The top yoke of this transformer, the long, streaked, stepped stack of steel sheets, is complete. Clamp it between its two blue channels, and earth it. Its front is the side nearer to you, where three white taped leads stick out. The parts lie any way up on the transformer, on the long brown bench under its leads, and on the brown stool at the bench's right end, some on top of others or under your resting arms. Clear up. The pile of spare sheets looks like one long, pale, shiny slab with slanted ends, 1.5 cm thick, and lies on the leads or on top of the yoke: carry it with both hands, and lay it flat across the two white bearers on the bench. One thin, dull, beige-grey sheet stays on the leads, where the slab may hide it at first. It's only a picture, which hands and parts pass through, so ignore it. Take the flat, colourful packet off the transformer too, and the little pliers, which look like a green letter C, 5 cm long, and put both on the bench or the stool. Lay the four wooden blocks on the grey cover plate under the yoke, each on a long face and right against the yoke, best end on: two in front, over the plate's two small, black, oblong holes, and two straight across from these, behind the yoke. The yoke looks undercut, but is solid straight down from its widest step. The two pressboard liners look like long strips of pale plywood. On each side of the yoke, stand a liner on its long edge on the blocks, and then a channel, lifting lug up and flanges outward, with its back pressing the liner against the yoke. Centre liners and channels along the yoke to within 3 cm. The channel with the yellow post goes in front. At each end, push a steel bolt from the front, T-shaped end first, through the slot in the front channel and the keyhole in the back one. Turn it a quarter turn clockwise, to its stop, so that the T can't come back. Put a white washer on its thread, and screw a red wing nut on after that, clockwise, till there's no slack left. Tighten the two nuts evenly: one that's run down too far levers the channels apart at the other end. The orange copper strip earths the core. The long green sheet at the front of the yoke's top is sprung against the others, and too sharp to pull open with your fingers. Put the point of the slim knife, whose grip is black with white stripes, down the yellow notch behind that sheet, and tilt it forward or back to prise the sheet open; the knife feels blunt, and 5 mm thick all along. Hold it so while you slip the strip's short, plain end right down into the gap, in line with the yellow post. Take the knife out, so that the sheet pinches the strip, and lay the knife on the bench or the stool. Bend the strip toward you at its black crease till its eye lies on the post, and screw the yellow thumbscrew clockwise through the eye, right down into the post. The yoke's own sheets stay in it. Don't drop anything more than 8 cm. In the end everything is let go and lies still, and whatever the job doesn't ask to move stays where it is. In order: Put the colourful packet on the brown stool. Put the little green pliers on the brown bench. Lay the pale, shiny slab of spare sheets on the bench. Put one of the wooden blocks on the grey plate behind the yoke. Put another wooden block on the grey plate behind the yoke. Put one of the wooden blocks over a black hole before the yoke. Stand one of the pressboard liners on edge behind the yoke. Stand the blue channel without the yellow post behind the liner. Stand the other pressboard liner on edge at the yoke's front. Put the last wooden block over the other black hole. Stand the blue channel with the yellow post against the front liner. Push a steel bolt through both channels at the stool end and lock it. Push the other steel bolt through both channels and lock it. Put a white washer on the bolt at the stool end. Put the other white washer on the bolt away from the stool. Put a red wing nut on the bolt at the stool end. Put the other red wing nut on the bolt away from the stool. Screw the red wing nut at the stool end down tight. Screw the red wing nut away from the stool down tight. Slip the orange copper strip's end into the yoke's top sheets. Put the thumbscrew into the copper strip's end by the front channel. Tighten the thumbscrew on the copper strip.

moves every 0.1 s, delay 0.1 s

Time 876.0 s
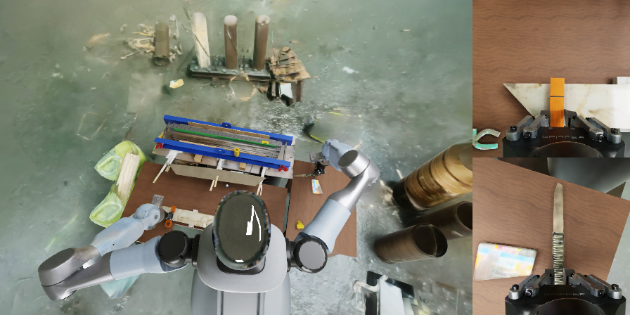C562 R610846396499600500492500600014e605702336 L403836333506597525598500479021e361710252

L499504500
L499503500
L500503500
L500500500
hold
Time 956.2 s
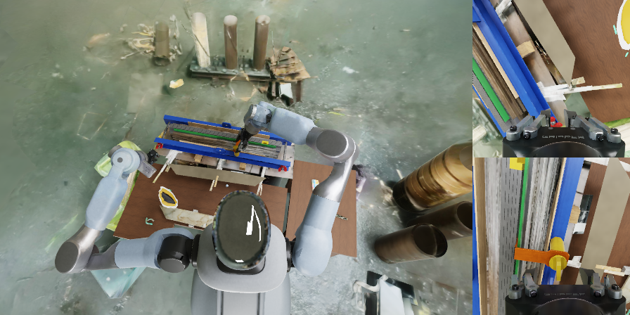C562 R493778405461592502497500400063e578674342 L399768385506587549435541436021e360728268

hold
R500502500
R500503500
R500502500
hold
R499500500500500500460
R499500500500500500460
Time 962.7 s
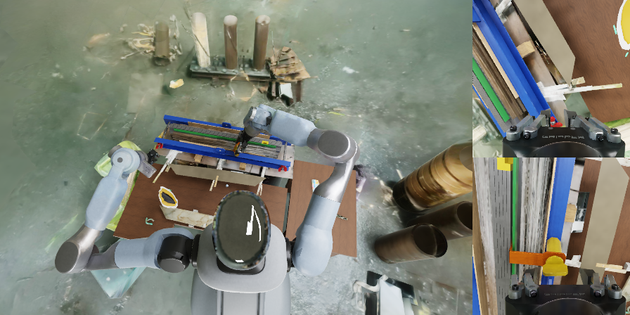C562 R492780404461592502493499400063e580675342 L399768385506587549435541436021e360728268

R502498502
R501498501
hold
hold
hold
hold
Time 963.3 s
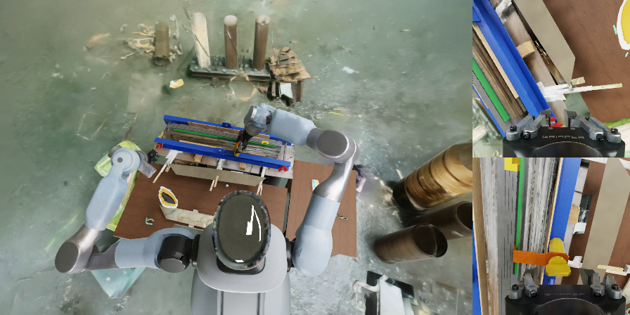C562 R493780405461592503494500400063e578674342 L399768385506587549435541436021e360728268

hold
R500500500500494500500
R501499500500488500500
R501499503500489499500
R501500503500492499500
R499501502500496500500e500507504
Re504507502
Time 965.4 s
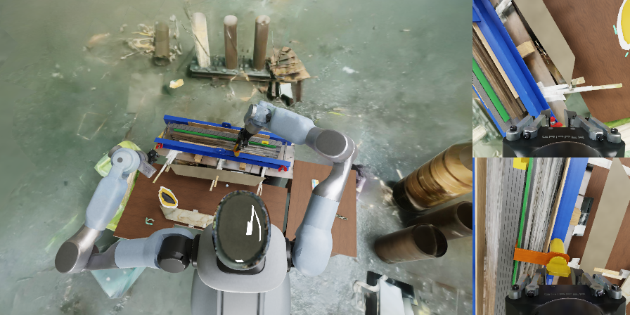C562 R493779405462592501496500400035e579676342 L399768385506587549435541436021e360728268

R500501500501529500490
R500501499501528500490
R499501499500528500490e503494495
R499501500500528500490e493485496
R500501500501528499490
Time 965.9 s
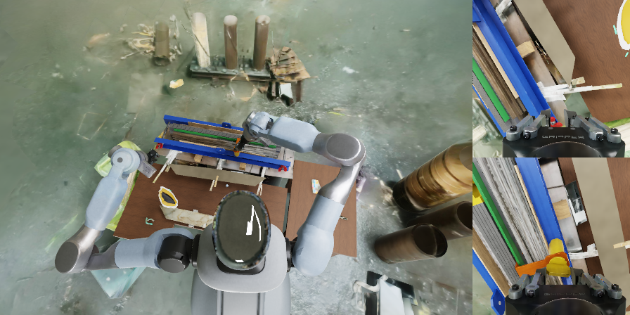C562 R493780405467592520445499416035e585676340 L399768385506587549435541436021e360728268

R500500500501528500490
R500500500501528499490
R500500500501528499490e477484501
R500500500501528499490e478490503
R500500500501529500490
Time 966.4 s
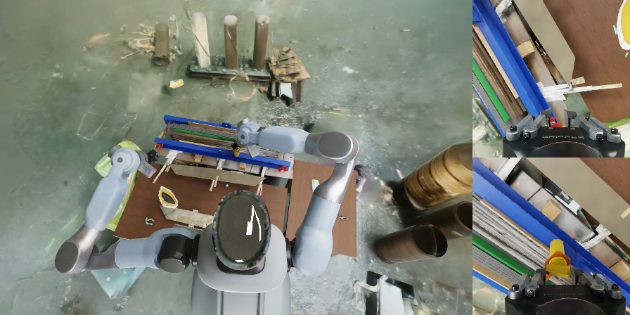C562 R494780405483592534410500456035e577670340 L399768385506587549435541436021e360728268

R500500500500529500490
R500500500500529500490e485512512
R500500501500523500490e492518512
R499501500500517500490
R499500501500509500490
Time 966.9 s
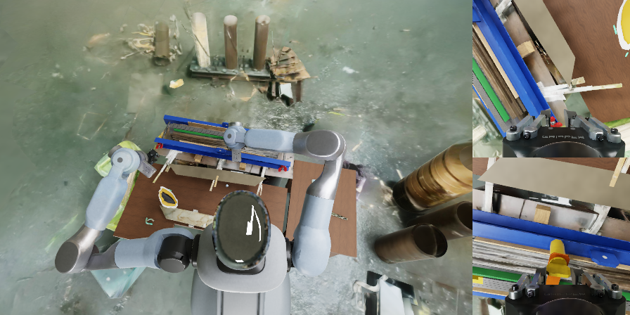C562 R494780405501592539400500502035e569672343 L399768385506587549435541436021e360728268

Re500505502
Re504505501
hold
hold
hold
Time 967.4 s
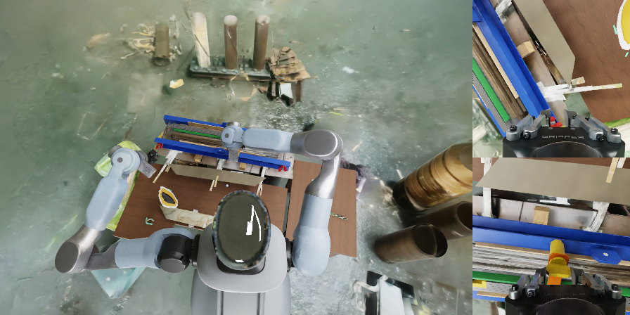C562 R494780405503592539400501506035e568674345 L399768385506587549435541436021e360728268

R500500500500500501529
R500500500500500501529
R500500500500500500526
R501501499500500499509
hold
hold
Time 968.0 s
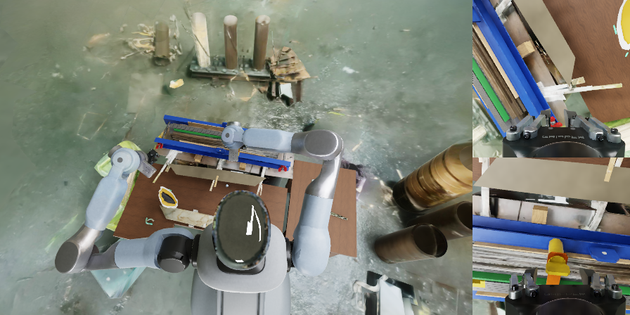C562 R494780406502592539400500507063e569674344 L399768385506587549435541436021e360728268

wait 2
R500501499500492500500
R500501500500485500500
R503500499499475500500
R501499499500467500500e536515494
R503500498500466500500e538519494
R499503494498466500500
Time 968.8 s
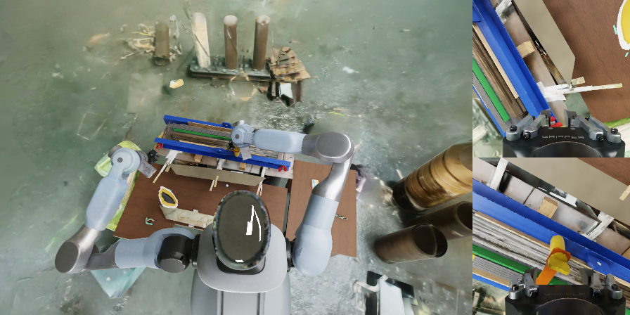C562 R494779407487592538406501465063e578676342 L399768385506587549435541436021e360728268

R500502495499465500500
R501500499499466501500
R503501499498467500500e496480493
R504499501500465499500e490480496
R506499502500463499500
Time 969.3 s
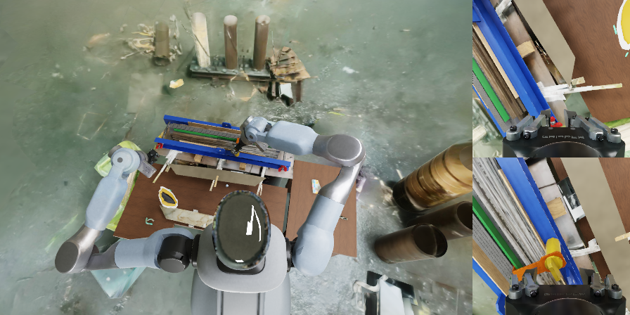C562 R492780404467592522445500417063e586678340 L399768385506587549435541436021e360728268

R507500502500462499500
R505499502500470499500e480491505
R505499504500480499500e481493505
R503498505501490499500
R503499505
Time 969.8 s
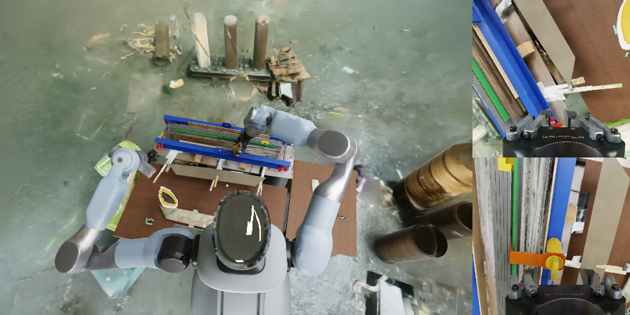C562 R492780404461592503493500400063e579674341 L399768385506587549435541436021e360728268

hold
hold
hold
R500500501499507500500
R500501501499514500500
R499501498500513500500
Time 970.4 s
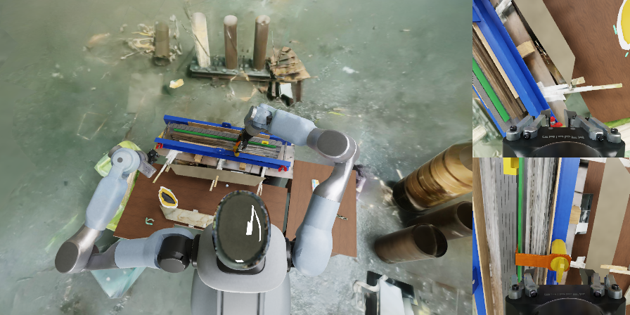C562 R493780406462592506487500401063e579674341 L399768385506587549435541436021e360728268

R499501496500510500500
R498500496499505500500e496492497
R499500497e494492498
R501500500500500500460
R501499501500500500460
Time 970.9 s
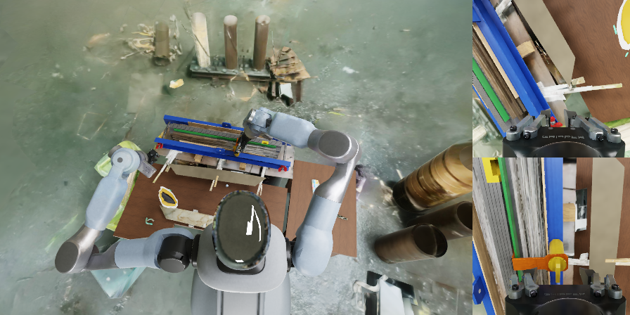C562 R493781405463592509476500403058e580673340 L399768385506587549435541436021e360728268

R501499500500500500460
R501499500500500500466
R500499500500500500477
R500499500500500500491
R500499500500500500495
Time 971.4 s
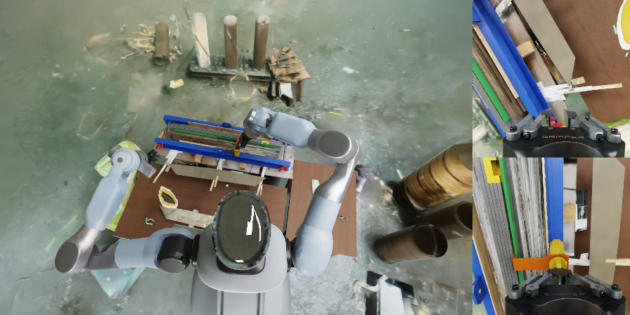C562 R493781405463592509476500403005e580673340 L399768385506587549435541436021e360728268

R500499500500500500495
R500499500500500500495
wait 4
R500500500500506500495
R500500501500513500495
R500500500501521500495
R500500500501526501495e498488494
R500500499501527500495e490482494
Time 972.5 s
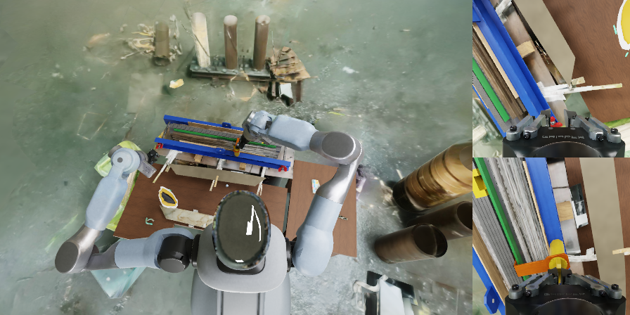C562 R493781405466592518453499412006e581673340 L399768385506587549435541436021e360728268

R501500500501527499495
R500500500500527500495
R500500500500528500495
R500500500501522499495
R499500499501515499495
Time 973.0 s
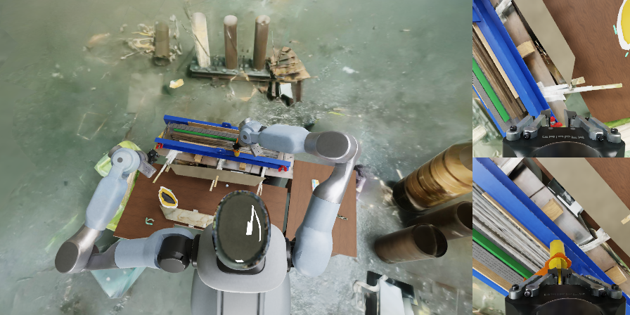C562 R494781406478592532416499446006e576667338 L399768385506587549435541436021e360728268

R499500499500513500495
R499500500500512500495
R499500500500512500495e501510506
R499500500500512500495e504514508
R499500499500512501495
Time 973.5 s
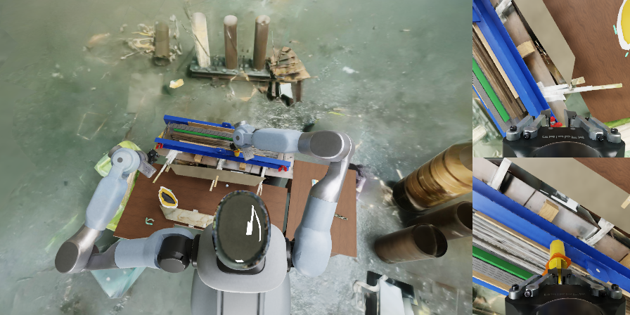C562 R494781406488592537406500467006e571666339 L399768385506587549435541436021e360728268

R499500499500512500495
R499500500500512500495e498512507
R499500500500512500495e501516509
R499500500500513501495
R499500500500513501495
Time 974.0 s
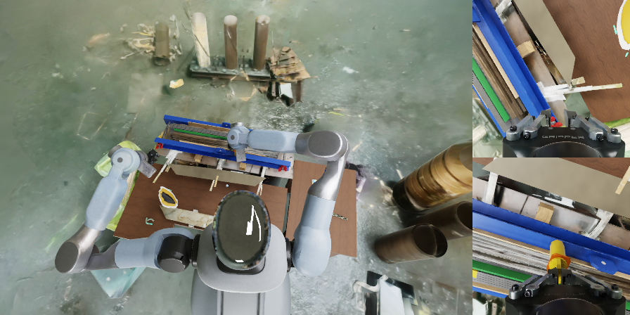C562 R494781406496592539401500489006e571671343 L399768385506587549435541436021e360728268

R499500500500512500495
R499500500500512500495e498517509
R499500500500507500495e503516508
hold
R500500500
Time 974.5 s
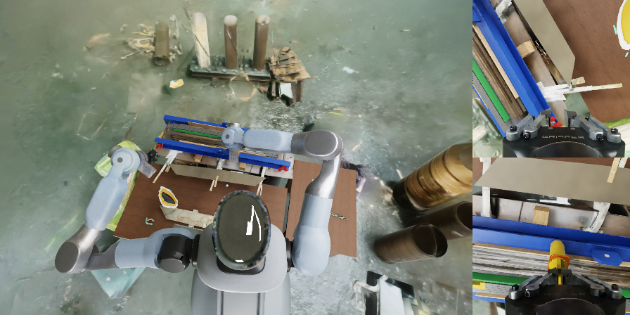C562 R494781405503592539400501506005e569675345 L399768385506587549435541436021e360728268

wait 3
R500500500500500500520
R500500500500500500520
R500500500500500500517
R501501500500500499505e503506502
R501490497e507504500
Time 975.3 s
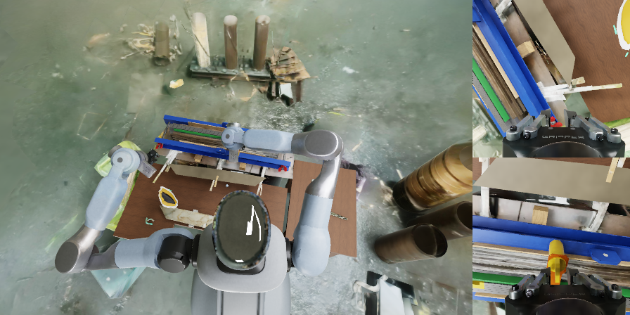C562 R494781406503592539400500506024e569675345 L399768385506587549435541436021e360728268

R500481494
R498468489500500501540
R497461485500500500540
R496465482500499500540e507487491
R494473480500499500540e505489492
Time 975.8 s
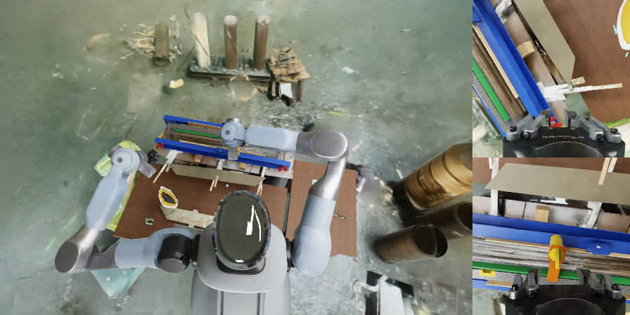C562 R494767401503592540400500507059e572672342 L399768385506587549435541436021e360728268

R496484482499499500538
R496488487500499500525
R500495492500500499510
R501499496
R500501498
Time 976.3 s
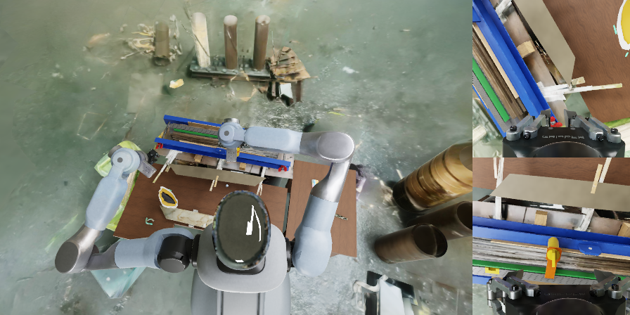C562 R492760396502592540400500506102e574668340 L399768385506587549435541436021e360728268

R500502498
R500502498
R500502498
R500502498
R501502498
R501501498
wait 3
L500500500500500500540
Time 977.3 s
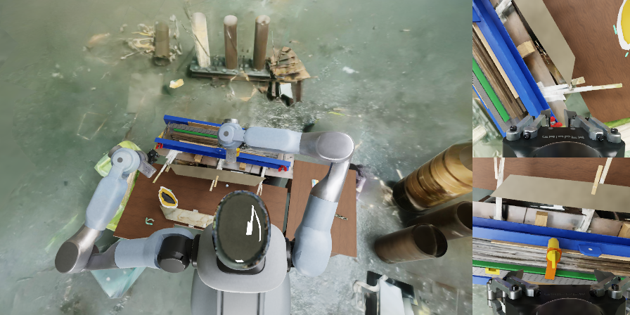C562 R492760395503592539400500506102e573668340 L399768385506587549435541436021e360728268

L500500500500500500540
L500500500500500500540
L500500500500500500540
L500500500500500500540
L500500500500500500530
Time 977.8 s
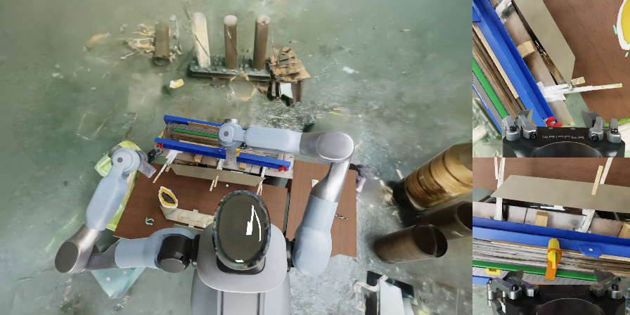C562 R492760395503592539400501506102e573668340 L399768385506587549435541436081e360728268

L500500500500500500515
L500500500500500500505
hold
hold
hold
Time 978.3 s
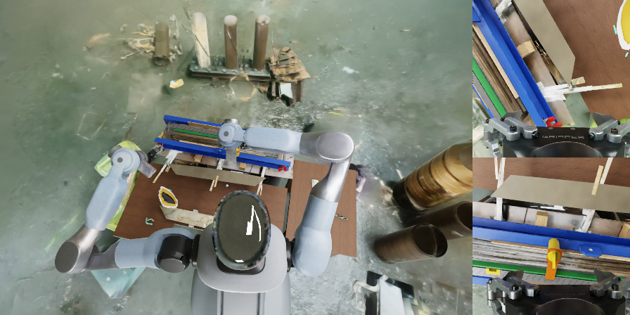C562 R492760395503592539400501506102e573668340 L399768385506587549435541436103e360728268

hold
hold
hold
hold
hold
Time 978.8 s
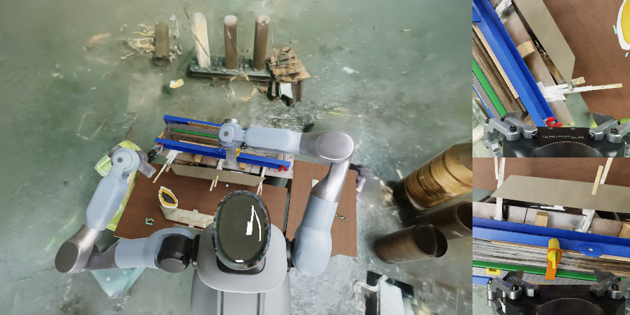C562 R492760395503592539400501506102e573668340 L399768385506587549435541436103e360728268

hold
hold
hold
hold
hold
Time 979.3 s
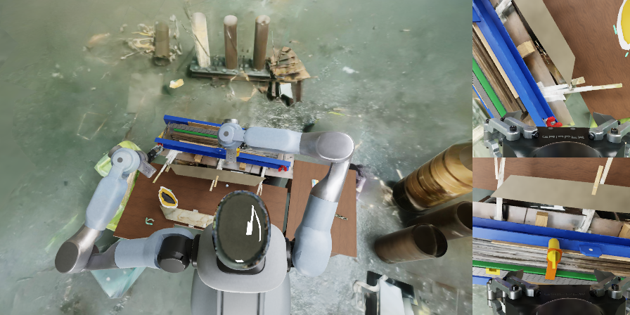C562 R492760395503592539400501506102e573668340 L399768385506587549435541436103e360728268

done
